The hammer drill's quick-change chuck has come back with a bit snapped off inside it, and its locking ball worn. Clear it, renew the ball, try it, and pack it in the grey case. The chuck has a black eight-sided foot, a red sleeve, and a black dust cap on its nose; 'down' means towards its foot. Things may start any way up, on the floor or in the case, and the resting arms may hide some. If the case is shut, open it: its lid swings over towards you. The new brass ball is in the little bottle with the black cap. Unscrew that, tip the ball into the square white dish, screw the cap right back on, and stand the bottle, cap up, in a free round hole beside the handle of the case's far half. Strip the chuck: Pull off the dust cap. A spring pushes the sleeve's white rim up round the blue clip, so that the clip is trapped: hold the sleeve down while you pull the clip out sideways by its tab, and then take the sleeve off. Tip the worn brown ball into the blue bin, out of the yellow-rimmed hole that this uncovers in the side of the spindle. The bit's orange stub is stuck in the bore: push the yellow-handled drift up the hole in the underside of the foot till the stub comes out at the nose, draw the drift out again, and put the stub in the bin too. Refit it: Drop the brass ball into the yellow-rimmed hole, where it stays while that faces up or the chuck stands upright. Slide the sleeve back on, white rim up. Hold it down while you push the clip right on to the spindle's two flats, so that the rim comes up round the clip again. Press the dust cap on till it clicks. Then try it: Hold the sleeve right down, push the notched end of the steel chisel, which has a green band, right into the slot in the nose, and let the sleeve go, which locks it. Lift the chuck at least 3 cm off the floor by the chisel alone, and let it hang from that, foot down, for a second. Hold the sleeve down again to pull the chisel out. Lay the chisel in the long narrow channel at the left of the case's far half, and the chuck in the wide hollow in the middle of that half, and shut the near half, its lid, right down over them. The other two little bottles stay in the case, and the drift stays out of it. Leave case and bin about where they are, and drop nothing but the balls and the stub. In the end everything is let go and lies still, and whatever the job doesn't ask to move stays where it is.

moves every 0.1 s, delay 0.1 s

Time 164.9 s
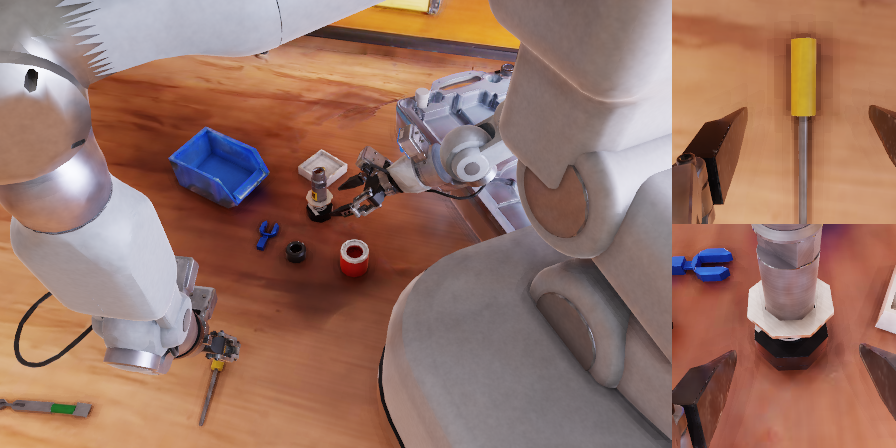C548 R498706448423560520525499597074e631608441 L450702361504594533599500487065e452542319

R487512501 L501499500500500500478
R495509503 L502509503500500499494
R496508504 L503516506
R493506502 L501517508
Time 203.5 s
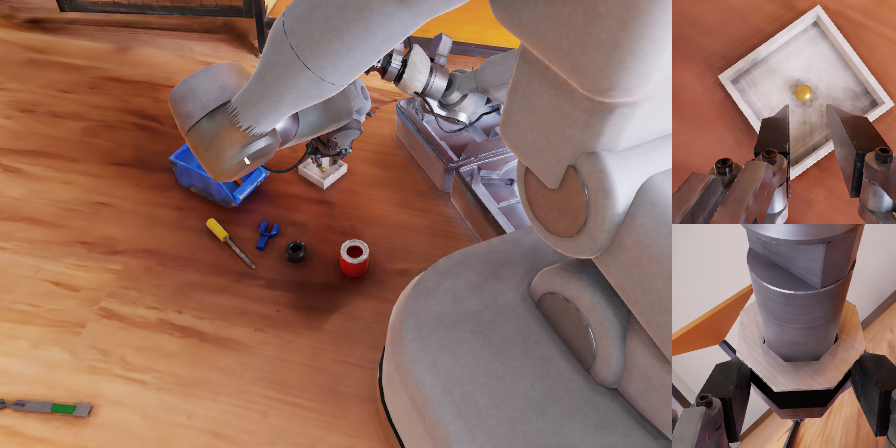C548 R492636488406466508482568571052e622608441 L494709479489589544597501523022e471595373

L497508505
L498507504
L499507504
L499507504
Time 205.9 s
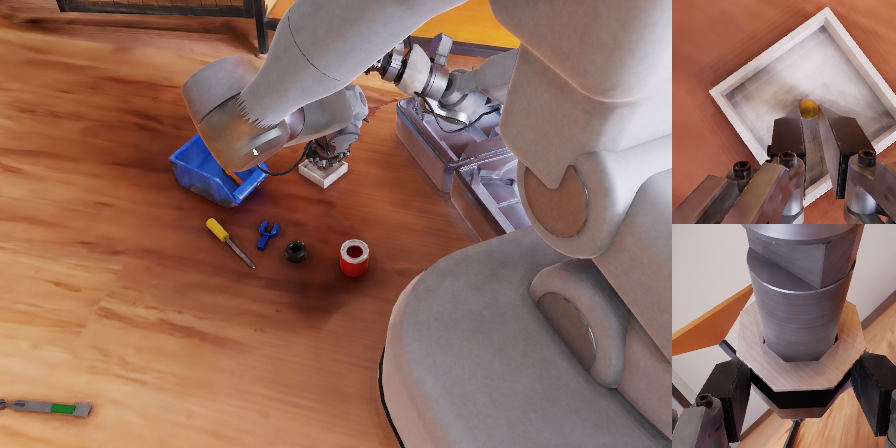C548 R492636488406466508482568571052e622608441 L494713482489589544597501523011e473596377

L500501498500500500495
L499501498499500500495
L501482488499501500504
L502464479
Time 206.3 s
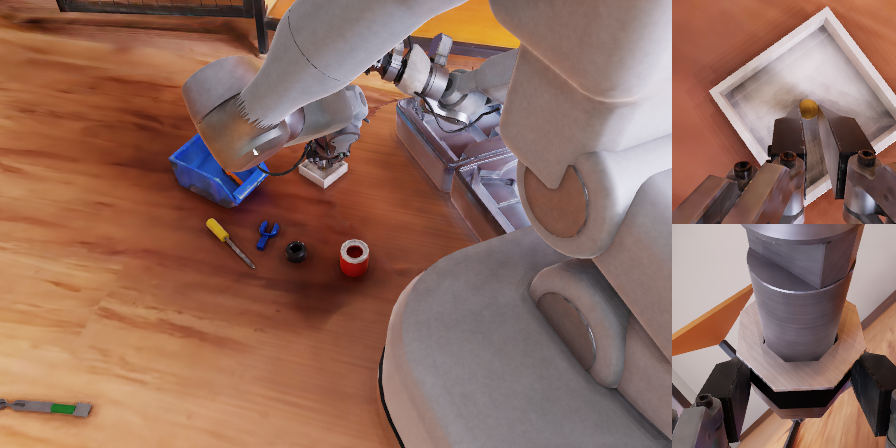C548 R492636488406466508482568571052e622608441 L493712480489589544597501523011e472595376

L506458470501502500500
L512461464502503499500
L511457469
L508448482500502499500
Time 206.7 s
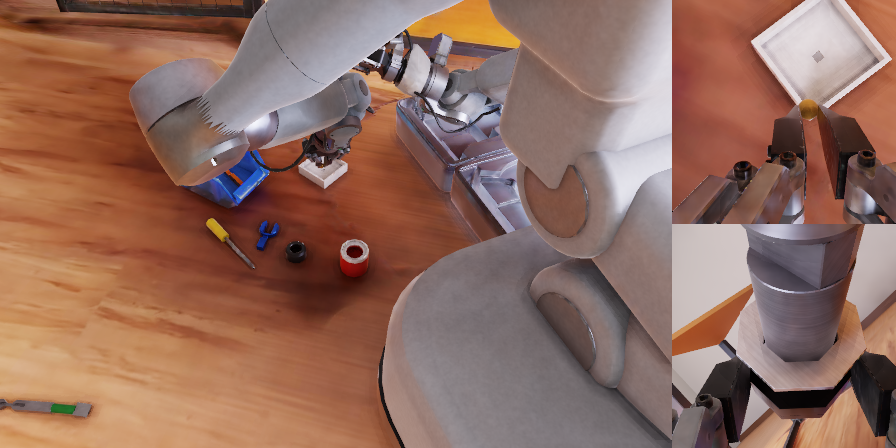C548 R492636488406466508482568571052e622608441 L493695465488590543598503521011e462587363

L506440500
L503440506502502500500
L501439510502502500500
L501440509
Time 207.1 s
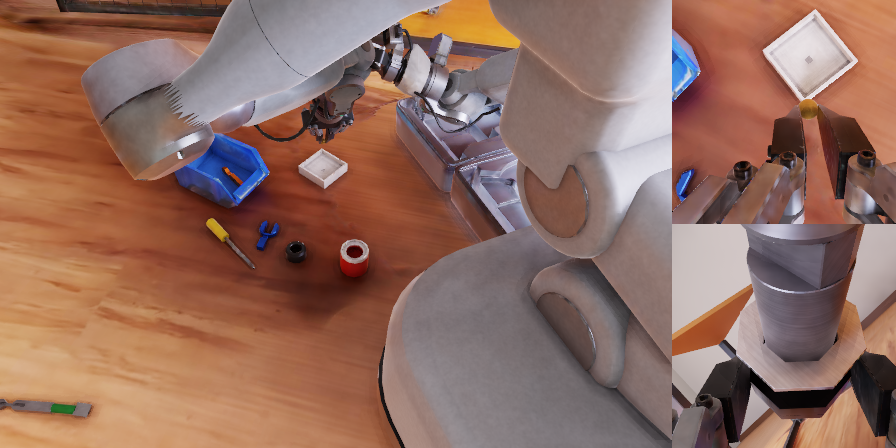C548 R492636488406466508482568571052e622608441 L494675464489590543598502519011e456580358

L500439511
L500439510502502500500e485474506
L500440511502502500500e484472509
L499440511
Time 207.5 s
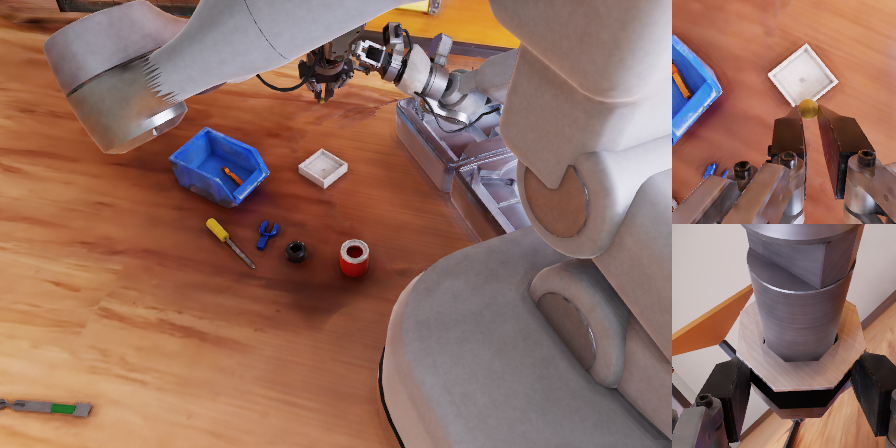C548 R492636488406466508482568571052e622608441 L494652467490590543598502518011e451572359

L503443516502502501500
L504444523502502501500
L510458529e496485533
L512471534502502500500e498485538
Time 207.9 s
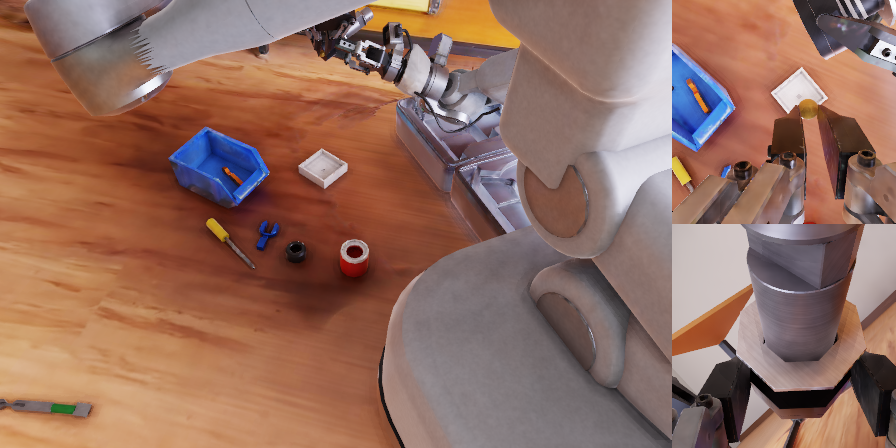C548 R492636488406466508482568571052e622608441 L496629475491589544599502516011e449565368

L510482530
L505489519
L506496516
L506500516e499485521
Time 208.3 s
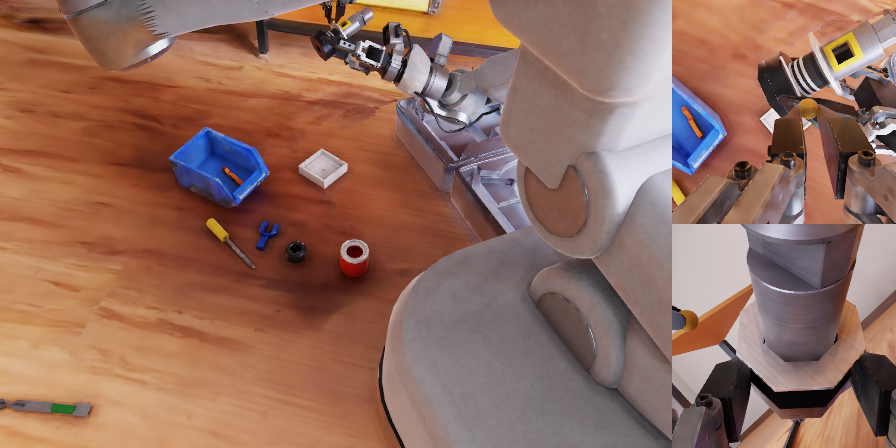C548 R492636488406466508482568571052e622608441 L500624484491589545599502515011e449562379

L508500516500501500500e498479522
L502499514
L504500511
L504500509e500486513
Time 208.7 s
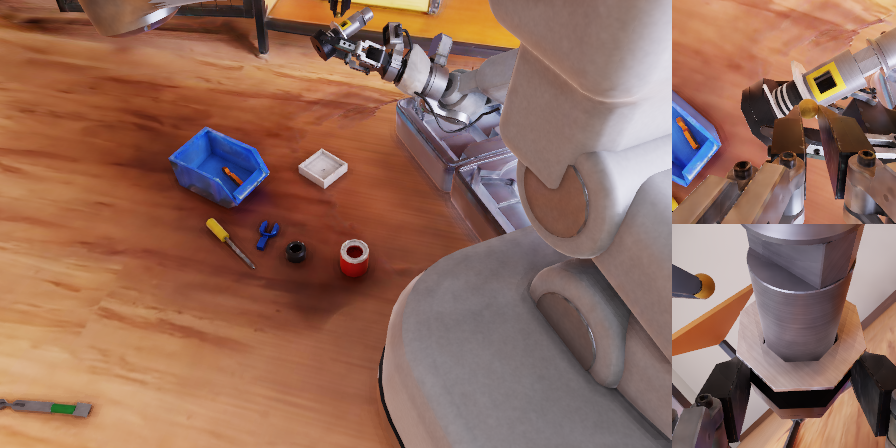C548 R492636488406466508482568571052e622608441 L502624489492589545599502514011e449557386

L503500508e498481513
L501499508
L503500507
L504500507e500486511
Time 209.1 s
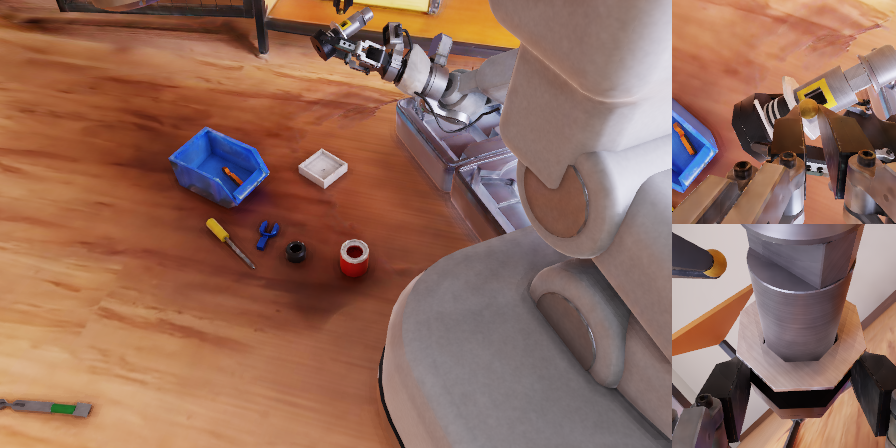C548 R492636488406466508482568571052e622608441 L503624491491589545599503514011e449553389

L502500505e499482509
L498498503
hold
hold
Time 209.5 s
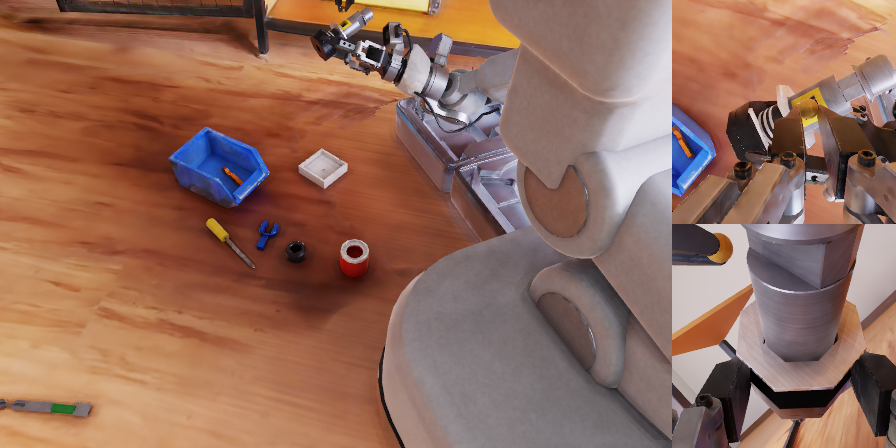C548 R492636488406466508482568571052e622608441 L504624493491589545599503514011e449549392

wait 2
L501505501
L501509501
L501510501
L501509501e500491505
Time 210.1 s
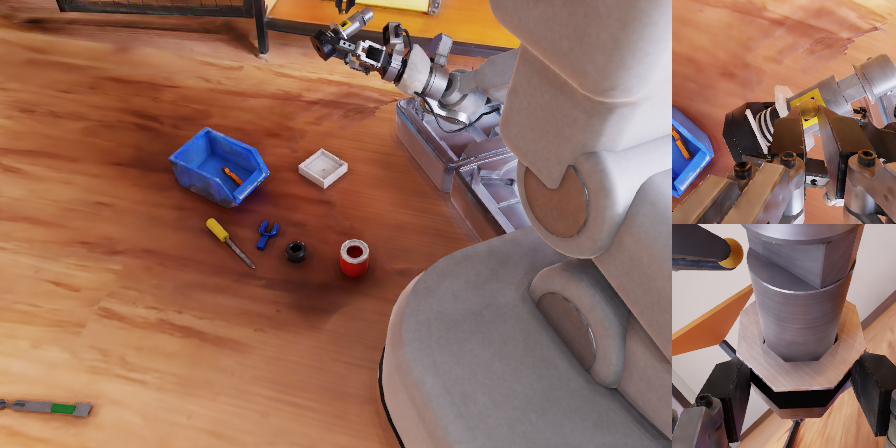C548 R492636488406466508482568571052e622608441 L504627493492589545599502514011e449549392

L501508501e500488506
L500507501
L501507501
L501504501
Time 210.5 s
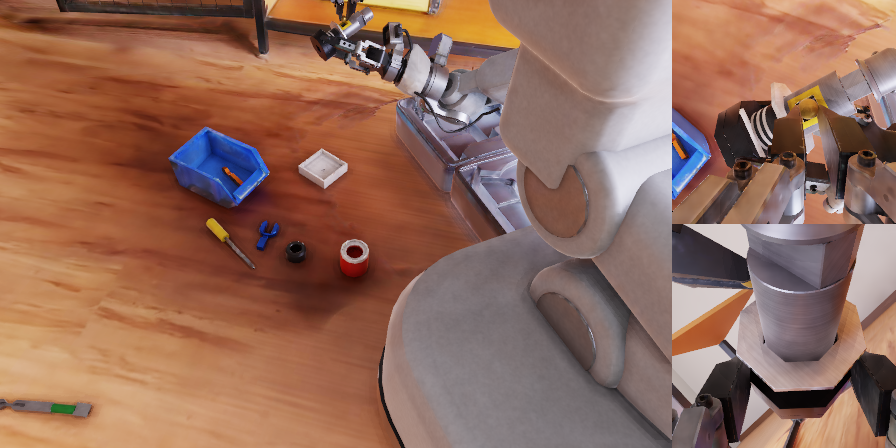C548 R492636488406466508482568571052e622608441 L505630494492589545599502514011e449547394

L500502500e500496502
Le500495502
hold
hold
